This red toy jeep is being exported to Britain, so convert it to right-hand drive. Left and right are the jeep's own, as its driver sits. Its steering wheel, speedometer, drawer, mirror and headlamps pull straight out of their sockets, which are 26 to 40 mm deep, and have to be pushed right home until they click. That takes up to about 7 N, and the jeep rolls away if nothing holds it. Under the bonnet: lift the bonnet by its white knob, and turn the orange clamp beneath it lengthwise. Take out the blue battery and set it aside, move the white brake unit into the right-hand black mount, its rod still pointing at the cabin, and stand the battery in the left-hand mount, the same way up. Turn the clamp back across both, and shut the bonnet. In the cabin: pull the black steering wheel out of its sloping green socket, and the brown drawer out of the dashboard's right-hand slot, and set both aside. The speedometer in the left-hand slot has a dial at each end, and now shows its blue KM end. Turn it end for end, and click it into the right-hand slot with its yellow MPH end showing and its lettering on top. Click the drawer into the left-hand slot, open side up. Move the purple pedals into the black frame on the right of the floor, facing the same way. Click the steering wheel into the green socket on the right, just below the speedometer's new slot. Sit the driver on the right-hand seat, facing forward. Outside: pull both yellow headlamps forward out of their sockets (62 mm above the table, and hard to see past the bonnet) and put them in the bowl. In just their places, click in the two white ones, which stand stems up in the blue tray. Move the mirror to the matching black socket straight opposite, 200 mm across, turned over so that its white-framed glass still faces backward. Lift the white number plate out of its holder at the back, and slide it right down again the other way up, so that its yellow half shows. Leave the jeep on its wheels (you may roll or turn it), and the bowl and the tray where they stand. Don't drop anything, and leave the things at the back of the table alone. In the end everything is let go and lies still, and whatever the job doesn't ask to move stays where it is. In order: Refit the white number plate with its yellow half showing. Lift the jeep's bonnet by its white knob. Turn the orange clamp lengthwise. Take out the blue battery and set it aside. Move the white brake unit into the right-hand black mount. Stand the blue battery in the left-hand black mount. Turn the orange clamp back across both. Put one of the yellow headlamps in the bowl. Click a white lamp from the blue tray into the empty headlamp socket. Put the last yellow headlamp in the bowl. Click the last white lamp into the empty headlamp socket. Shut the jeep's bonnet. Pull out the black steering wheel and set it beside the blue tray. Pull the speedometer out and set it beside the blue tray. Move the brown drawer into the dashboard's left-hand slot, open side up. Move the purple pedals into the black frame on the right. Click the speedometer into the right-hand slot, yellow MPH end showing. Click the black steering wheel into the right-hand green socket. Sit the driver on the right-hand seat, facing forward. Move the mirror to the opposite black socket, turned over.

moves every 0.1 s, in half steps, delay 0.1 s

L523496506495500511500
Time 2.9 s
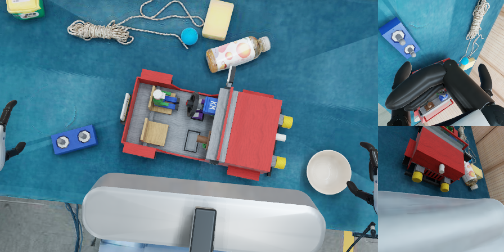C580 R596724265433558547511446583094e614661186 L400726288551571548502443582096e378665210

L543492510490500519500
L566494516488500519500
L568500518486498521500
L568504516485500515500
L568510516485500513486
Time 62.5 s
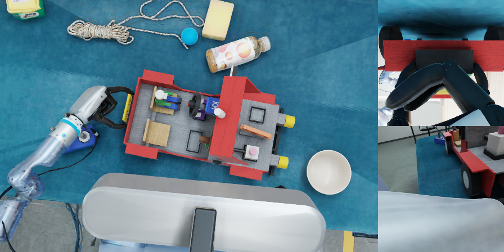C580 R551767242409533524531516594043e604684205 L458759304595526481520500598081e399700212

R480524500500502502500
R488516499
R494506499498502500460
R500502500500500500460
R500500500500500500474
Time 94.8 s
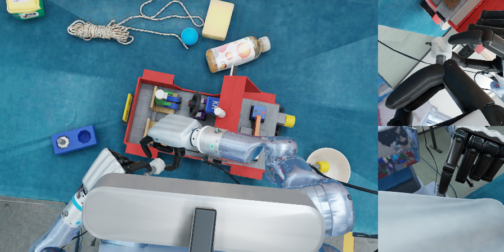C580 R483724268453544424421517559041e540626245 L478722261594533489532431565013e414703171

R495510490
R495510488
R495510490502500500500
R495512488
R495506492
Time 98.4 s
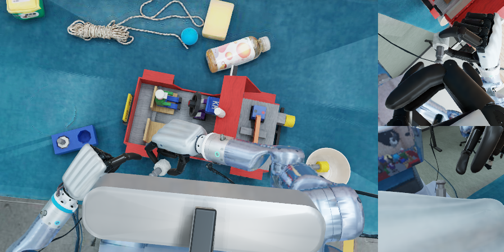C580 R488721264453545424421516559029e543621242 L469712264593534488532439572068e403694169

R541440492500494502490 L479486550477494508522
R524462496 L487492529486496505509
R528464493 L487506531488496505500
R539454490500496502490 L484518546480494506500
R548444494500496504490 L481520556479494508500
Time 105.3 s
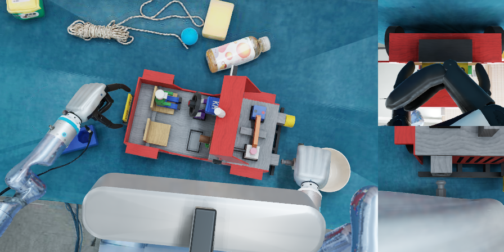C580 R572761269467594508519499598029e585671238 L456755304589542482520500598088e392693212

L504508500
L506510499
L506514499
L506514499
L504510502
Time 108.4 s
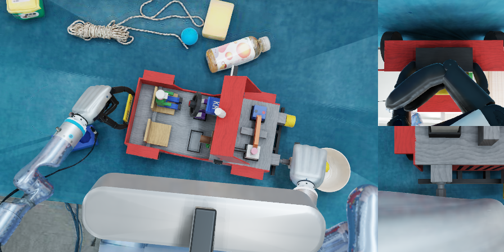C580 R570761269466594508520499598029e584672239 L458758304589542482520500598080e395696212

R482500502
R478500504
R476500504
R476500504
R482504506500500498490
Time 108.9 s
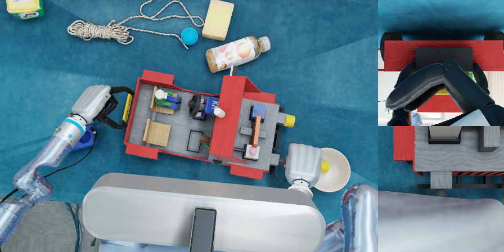C580 R567761270466594508520499598029e581674240 L458758304589542482520500598080e395696212

R482504506
R484502501
R500500500
R500500500500500500490
hold
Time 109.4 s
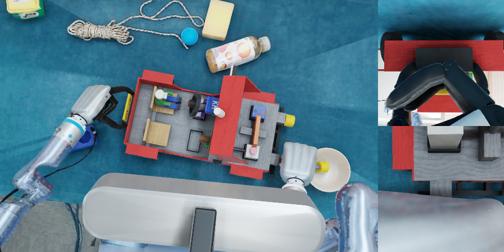C580 R565761271467594508520499598029e580675241 L458758304589542482520500598080e395696212

hold
hold
hold
R494500501
R488500501500498502490
R488498501
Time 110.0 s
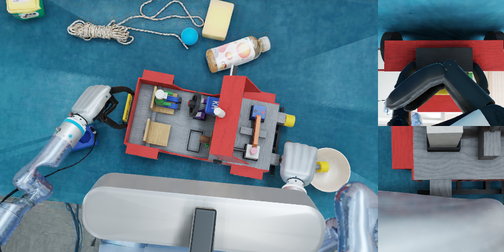C580 R564761271468594508520499598029e579675241 L458758304589542482520500598080e395696212

R486498501
R482500502
R488502501
R490502503
R486502503
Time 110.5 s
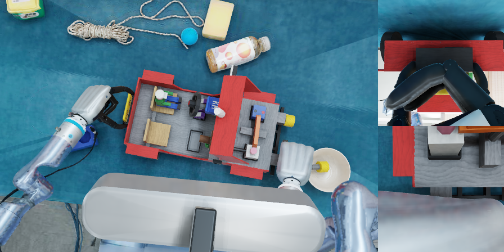C580 R562761271468594508520498598029e578675241 L458758304589542482520500598080e395696212

R482500504
R478494498501496508490
R473490494501496512490
R470492499501498508490
R500500500500500500490
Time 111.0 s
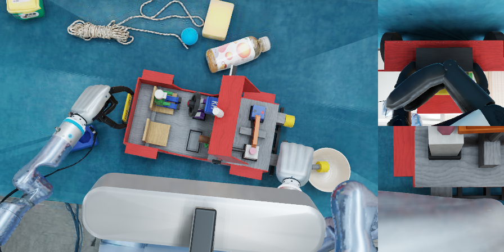C580 R562760270467594508521499598029e578675241 L458758304589543482520500598080e395696212

R500500500 L504500498
L506500497
L504500498
L504500498
R498498500500500500521 L504500498
R498498500500500500521 L504500498
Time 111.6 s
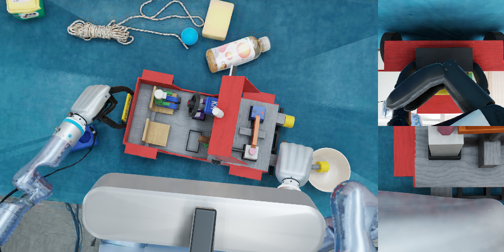C580 R562760270468594508520499598029e578675241 L458758304589543482520499598080e395696212

R498498500500500500516 L504500498
hold
hold
hold
hold
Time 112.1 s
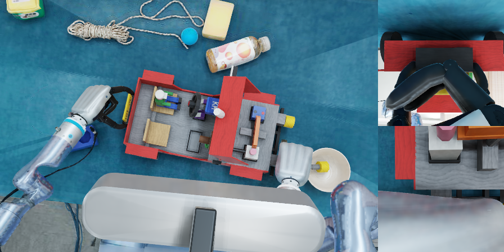C580 R561760270467594508520499598038e578675242 L458758304589543482520500598080e395696212

R496474502500500500506
R492448505500500500506
R499448536500500496500
R509464557499500490500
R510474559499502490500
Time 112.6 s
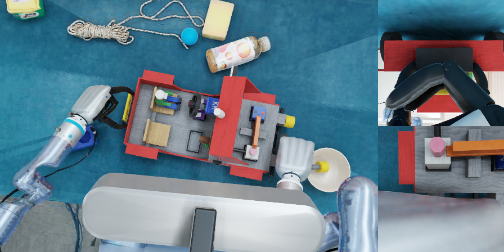C580 R561751276471595507520499598041e577667244 L458758304589542482520500598080e395696212

R508490560497502490500
R508500564497500490500
R508504560497500492500
R506504548497500494500
R503502528
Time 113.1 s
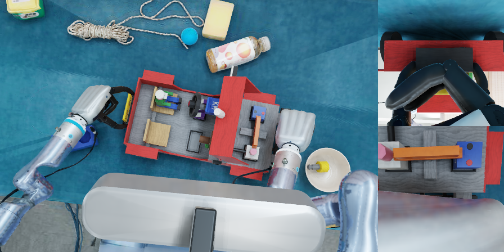C580 R563750291479598505520499598041e575660247 L458758304589542482520500598080e395696212

R504508520500500498500
R504514520500500496500
R504516518
R501514514498500498500
R503510512
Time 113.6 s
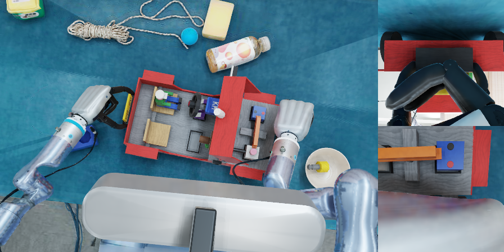C580 R564752295481598505520499598041e573660247 L458758304589542482520500598080e395696212

R501510510498500498500
R503510510
R503510510500500498500
R503508508
R500506504
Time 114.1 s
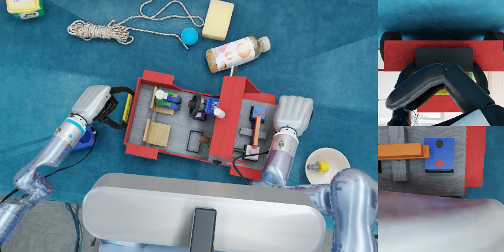C580 R564754298482598504520499598041e572661248 L458758304589542482520500598080e395696212

hold
hold
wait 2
R508514497498500498500
R516526495
R517534492
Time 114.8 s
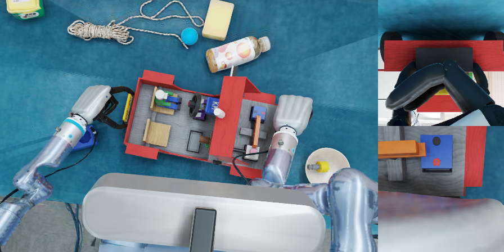C580 R565757298483598504520500598041e571663248 L458758304589542482520500598080e395696212

R517534492
R510520495500500498460
R504506498500500498460
R500500500500500500476
R502500500500500500476
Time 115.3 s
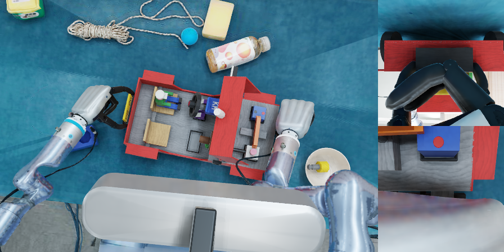C580 R567761297484599503520500598029e572666247 L458758304589542482520500598080e395696212

R502500500500500500476
R510500499
R518500498
R530500495
R537498492
R528498493
R518500496
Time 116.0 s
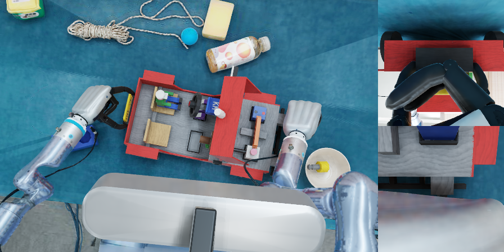C580 R572761297484599503520500598029e575665246 L458758303589542482520500598080e395696212

R518500496
R520500496
R516500497
R516500497
R516500497
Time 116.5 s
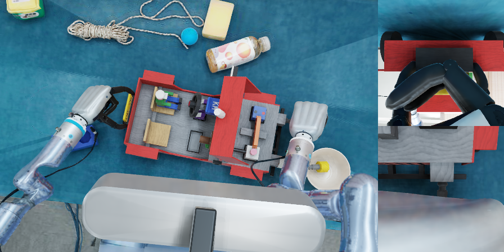C580 R576761296484599503519500598029e578665245 L458758303589542482520500598080e395696212

R516500497
R510500497
R504500498
hold
hold
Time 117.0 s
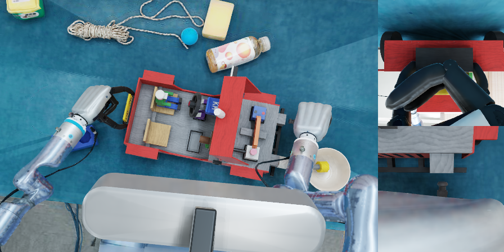C580 R578761296484599503519500598029e580664244 L458758303589542482520500598080e395696212

hold
R510482483506498503490
R519466466513496505490
R538446450518496502490
R539436442523494506490
R542454438523494506490
R540476438522492504490
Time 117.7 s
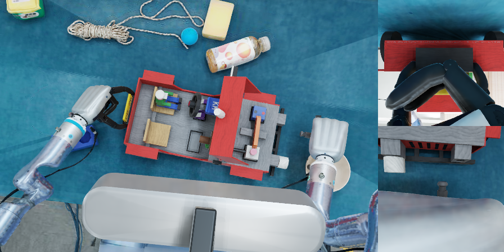C580 R585750283477596518515485598029e590664236 L458758304589542482520500598080e395696212

R531488445518494504490
R529506445519494506490
R529520445521494506490
R529526443516494504490
R513514469508496503490
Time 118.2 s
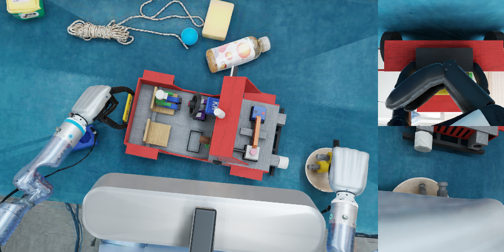C580 R593751269471590533511469594029e599674224 L458758304589542482520500598080e395696212

R507520485504498502490e511524467
R503528492e507530467
R505534487502500502490
R501520494
R500516496
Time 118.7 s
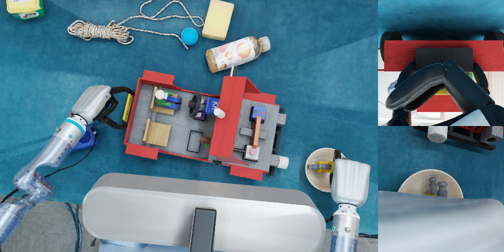C580 R594757266470589535511467594029e600681217 L458758304589542482520500598080e395696212

R500516500
R500518500
R502516500
R502514500
R500514500
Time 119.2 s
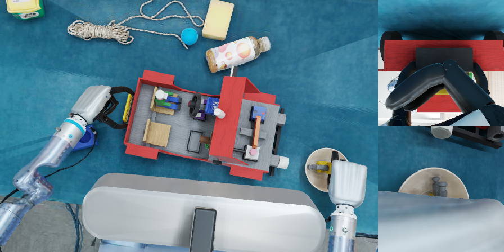C580 R594761266470589535510467594029e599684216 L458758303589542482520500598080e395696212

R500512500
R502508500
hold
hold
hold
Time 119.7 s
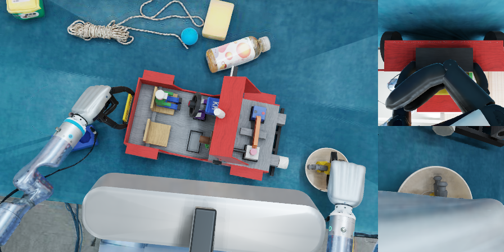C580 R594763266470589535510467594029e599685215 L458758303589542482520500598080e395696212

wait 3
R500502500
R500506500
R498508500502500500490
R498508500
R500500500
R500500500500500500490
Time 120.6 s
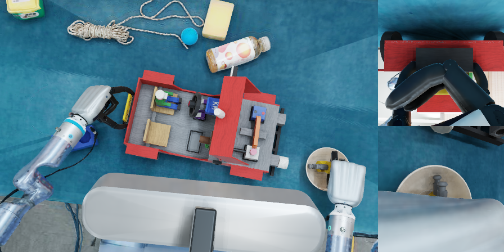C580 R595763267470588537511465593029e598686215 L458758303589542482520500598080e395696212

hold
hold
hold
hold
R500500500500500500518 L500500500500500500518
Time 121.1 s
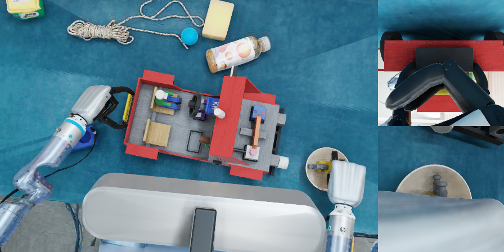C580 R595763267470588537511465593029e598686214 L458758303589542482520500598080e395696212

R500500500500500500518 L500500500500500500518
R500500500500500500515 L500500500500500500515
L504494504502500500505
L506492503
L506494501
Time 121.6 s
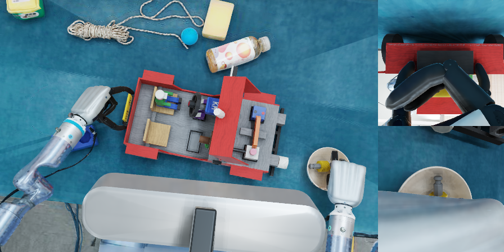C580 R595763267470588537511465593036e599686215 L458759303588543482519500598087e395696212

L504496502
L504494502
L502494502
R500472500 L488474505
R500446500 L474452506
R504432522498498498507 L456452498502504504500
R503436536492496499507 L444462485503508510500
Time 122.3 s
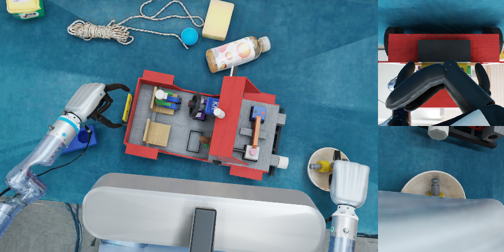C580 R594755267470589535511466594038e600679218 L453752304588544482520500598087e390691211

R505454532494496499505 L458474486503506508500
R506466542492496497500 L460484482505510510500
R505472554484496498500 L453492472507514513500
R507462570484494498500 L439496470508514517500
R504474546490496499500 L462496477503510510500
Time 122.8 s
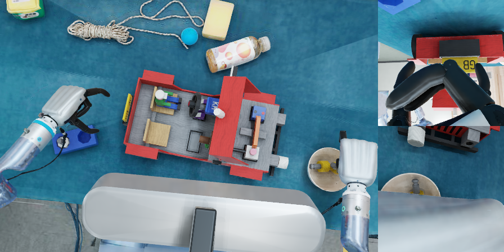C580 R596745280470592524506477597040e600660226 L439749298580556477529499596087e383681209

R504474544490496497500 L462500479505510510460
R505472552484496498500 L453506472507512513460
R507460570484496498500 L441510469506512518460
R502474546490496499500e486444503 L464504481503510510480
R502474544490496499500e486450499 L464508481505510510491
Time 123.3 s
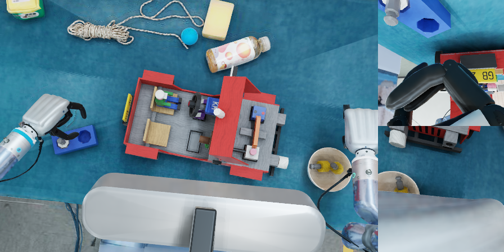C580 R597738292471595513502487599040e595641232 L427751292571565472537499593029e381676205

R505472552484496498500 L455516474507512513500e500504482
R507458570486494497500 L445520469505512516500
R502474546490496499500 L466512481505510510500
R502476542488496499500 L477508486505508506500
R501472552484496500500 L475512486505508506500
